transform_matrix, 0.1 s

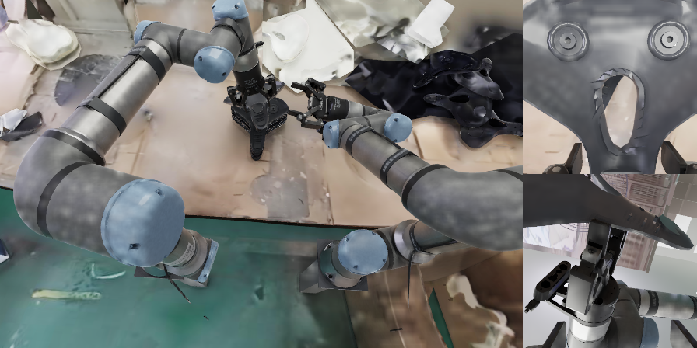R 389 -84 363, 1 96 28, -98 6 -18, 88. L 412 10 288, -4 -21 -98, 25 -95 20, 71. Camera -172 -22 959, 46 1 -89, 6 -100 2
right matrix: 0.192 -0.981 0.012 0.389 0.272 0.065 0.960 -0.084 -0.943 -0.181 0.279 0.363; gripper: 0.088
left matrix: 0.968 0.247 -0.040 0.412 0.233 -0.949 -0.213 0.010 -0.090 0.197 -0.976 0.288; gripper: 0.071

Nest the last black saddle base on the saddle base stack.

right matrix: 0.191 -0.982 0.013 0.388 0.270 0.065 0.961 -0.089 -0.944 -0.180 0.278 0.362
left matrix: 0.988 0.134 0.078 0.414 0.142 -0.984 -0.111 0.009 0.061 0.121 -0.991 0.285; gripper: 0.030
